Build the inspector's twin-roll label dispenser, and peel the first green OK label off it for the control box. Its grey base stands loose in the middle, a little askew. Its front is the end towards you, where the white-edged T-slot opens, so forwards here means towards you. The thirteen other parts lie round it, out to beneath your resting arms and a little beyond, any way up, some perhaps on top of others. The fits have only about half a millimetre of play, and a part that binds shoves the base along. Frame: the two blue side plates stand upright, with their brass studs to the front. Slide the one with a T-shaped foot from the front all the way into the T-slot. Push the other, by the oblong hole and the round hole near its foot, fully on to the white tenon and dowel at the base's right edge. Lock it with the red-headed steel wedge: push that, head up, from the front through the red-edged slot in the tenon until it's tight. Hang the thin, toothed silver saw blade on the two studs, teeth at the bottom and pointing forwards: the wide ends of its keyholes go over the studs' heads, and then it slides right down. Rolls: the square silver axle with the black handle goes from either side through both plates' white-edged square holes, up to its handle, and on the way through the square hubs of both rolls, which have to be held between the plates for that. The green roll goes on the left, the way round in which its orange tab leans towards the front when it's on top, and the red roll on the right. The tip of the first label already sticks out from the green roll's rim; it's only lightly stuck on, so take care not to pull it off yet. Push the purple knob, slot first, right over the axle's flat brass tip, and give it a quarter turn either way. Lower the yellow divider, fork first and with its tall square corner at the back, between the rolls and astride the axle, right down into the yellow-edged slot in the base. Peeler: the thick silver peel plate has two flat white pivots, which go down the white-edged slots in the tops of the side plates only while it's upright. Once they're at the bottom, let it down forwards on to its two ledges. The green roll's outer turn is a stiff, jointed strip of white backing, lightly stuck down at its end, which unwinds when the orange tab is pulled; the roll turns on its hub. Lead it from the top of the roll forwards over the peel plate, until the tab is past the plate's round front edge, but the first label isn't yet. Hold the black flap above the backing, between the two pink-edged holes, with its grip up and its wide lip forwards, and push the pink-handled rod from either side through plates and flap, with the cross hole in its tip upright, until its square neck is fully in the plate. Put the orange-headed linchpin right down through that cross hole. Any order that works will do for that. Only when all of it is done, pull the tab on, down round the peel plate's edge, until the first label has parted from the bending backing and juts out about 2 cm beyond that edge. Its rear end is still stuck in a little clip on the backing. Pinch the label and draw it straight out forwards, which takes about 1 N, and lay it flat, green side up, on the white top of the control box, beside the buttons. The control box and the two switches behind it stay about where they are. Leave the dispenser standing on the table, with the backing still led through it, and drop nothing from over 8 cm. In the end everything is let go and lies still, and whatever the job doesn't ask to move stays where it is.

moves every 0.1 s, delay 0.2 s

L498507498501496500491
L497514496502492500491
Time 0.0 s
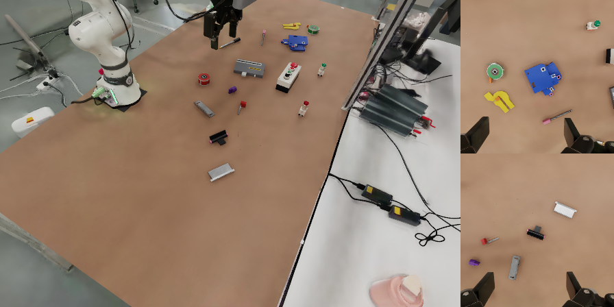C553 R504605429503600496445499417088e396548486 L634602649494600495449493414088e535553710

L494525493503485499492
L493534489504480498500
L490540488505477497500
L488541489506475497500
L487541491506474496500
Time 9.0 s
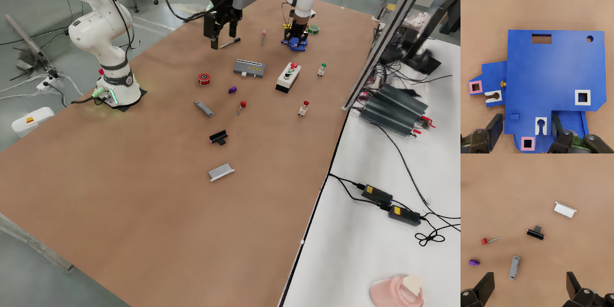C553 R504605429503600496445499417088e396548486 L612712627508597523599495489055e548571681

L500501500500500500460
L500501500500500500460
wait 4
L500493500
L500486500
L500474500
L500462500
L499456501
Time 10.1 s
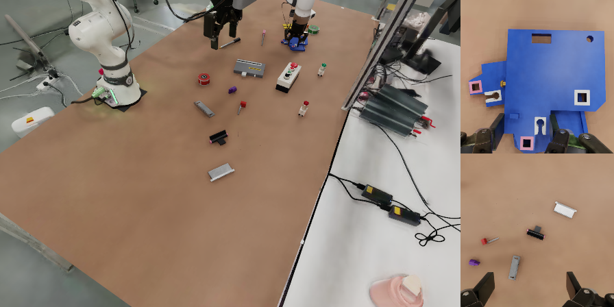C553 R504605429503600496445499417088e396548486 L613711627508597522599495489055e547570682

L498454501
L497466501
L496480501
L495491501
L495498501
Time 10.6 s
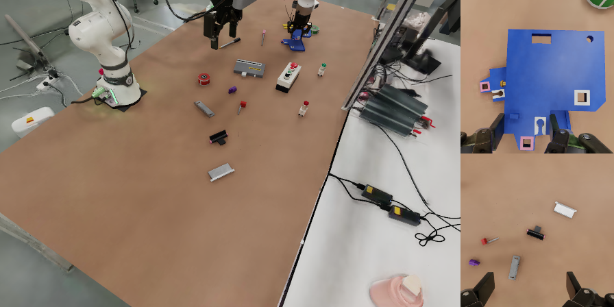C553 R504605429503600496445499417088e396548486 L614698627509597522599493490055e544566685

L495499501
L496498500
L497497499
L497497498
L497497498
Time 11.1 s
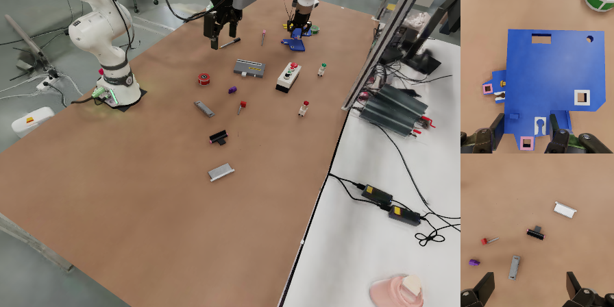C553 R504605429503600496445499417088e396548486 L613698628509597523599494488055e543565686

L498497498
L499497498
L500498498
hold
hold
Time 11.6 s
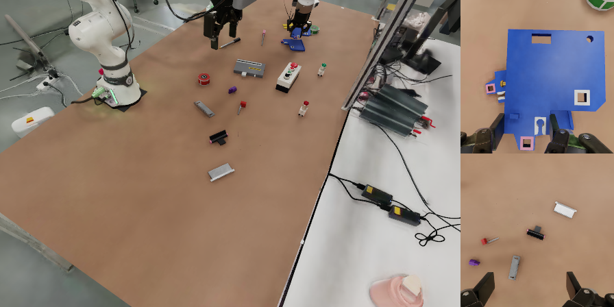C553 R504605429503600496445499417088e396548486 L612697627507597522599495488055e543565686

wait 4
L494495492497500501490
L486488484493500502490
L474477472487501503490
L465467463481502504490
L462466463480502503490
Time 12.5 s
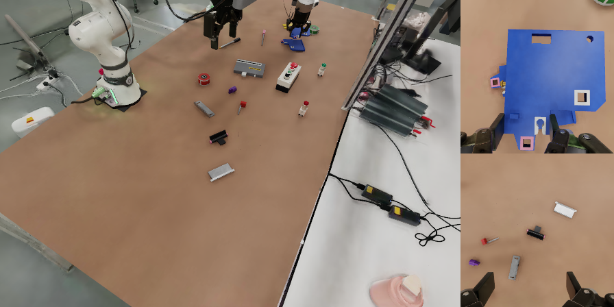C553 R504605429503600496445499417088e396548486 L608694620504599515599498489055e540563688

L463470470481502502490
L466475476482501502490
L476484486487501501490
L477488486487501501490
L476490481485500502490
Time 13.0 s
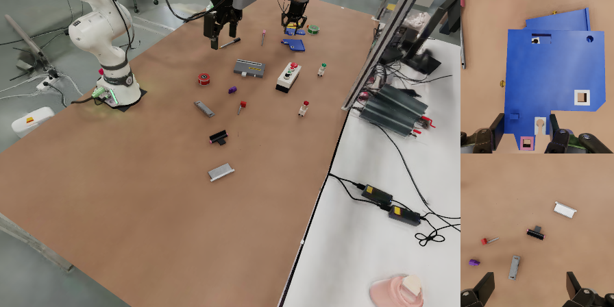C553 R504605429503600496445499417088e396548486 L595683607499600495599500487055e535558693

L472489475483500502490
L479492483487500501490
L479493483487500500490
L477494480485500501490
L473494476483500501490
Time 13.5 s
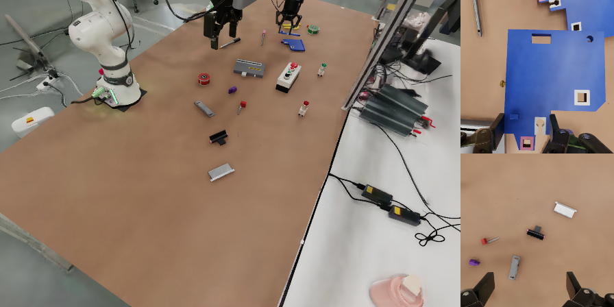C553 R504605429503600496445499417088e396548486 L586680597494597478599503486055e532556695

L481496486488500500490
L481498486488500499490
L480498482486499500490
L476498477484499501490
L473500475484499501490
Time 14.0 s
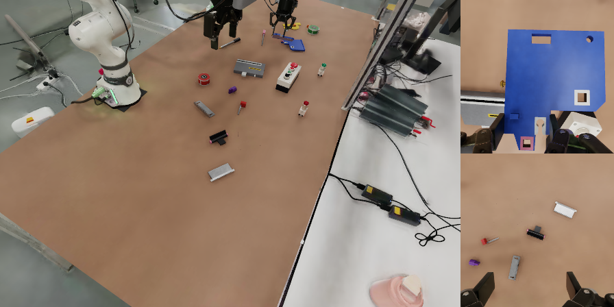C553 R504605429503600496445499417088e396548486 L574677585489590457599504483055e530555695

L473502473484499500490
L475504472484499500490
L477508470484499501490
L478510469485499501490
L481510466485498502490
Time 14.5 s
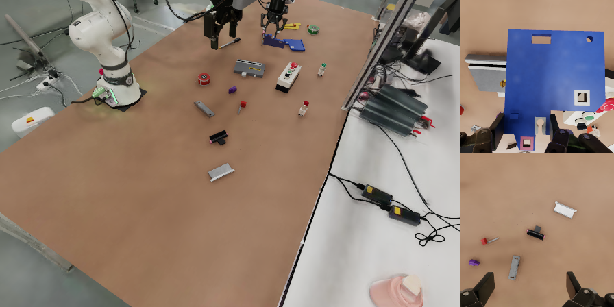C553 R504605429503600496445499417088e396548486 L560675574485578439598504481055e530556694

L482509463484498502490
L482508461484498502490
L482509461485498503490
L480509462485499503490
L478510462485499504490
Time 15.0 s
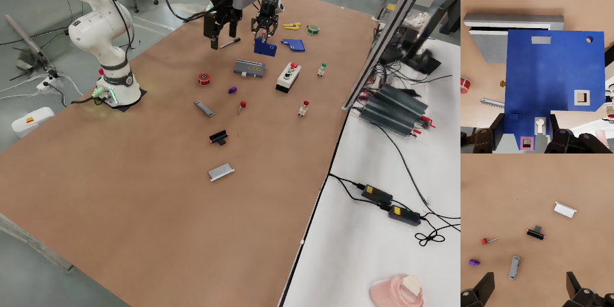C553 R504605429503600496445499417088e396548486 L547674560483559421598502480055e535560689

L476511464486499504490
L475512465486500504490
L474513465486500504490
L478514470488500503490
L477515470489499503490
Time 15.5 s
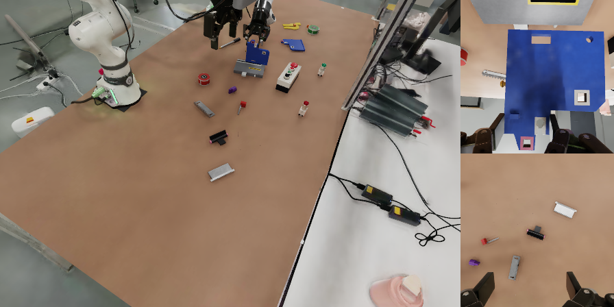C553 R504605429503600496445499417088e396548486 L537672547480539410598501479055e539565683

L478515471489499503490
L483515477492499503490
L488525485495500502490
L494532492498500502490
L498532496
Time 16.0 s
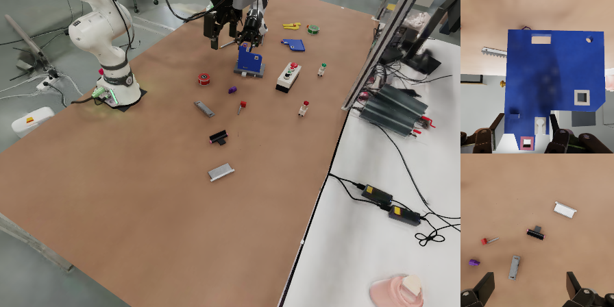C553 R504605429503600496445499417088e396548486 L528673537479523405598500478055e541571676

L501532500
L501529503
L501526505
L500524506
L499522506
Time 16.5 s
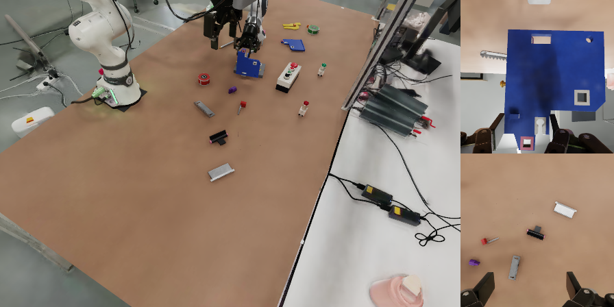C553 R504605429503600496445499417088e396548486 L528679536479520404598500478055e544575673

L498522507
L498522507
L498523508
L498522508
L497519508
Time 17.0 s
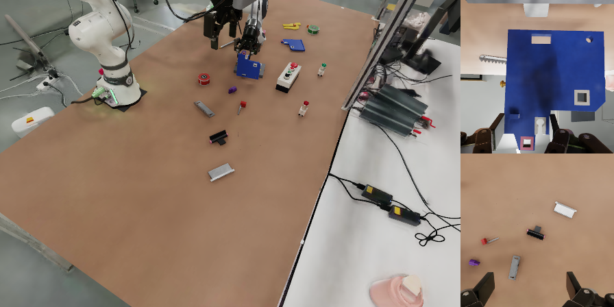C553 R504605429503600496445499417088e396548486 L529682537479520404598500479055e545577672

L496517507
L496515507
L496514507
L496514507
L496513506
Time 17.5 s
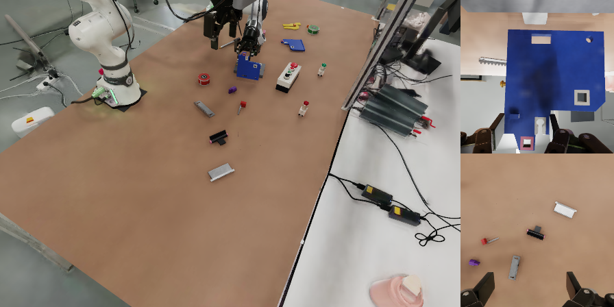C553 R504605429503600496445499417088e396548486 L529683537479521404598500479055e545578671

L498510505
L499506503
L500502501
hold
hold
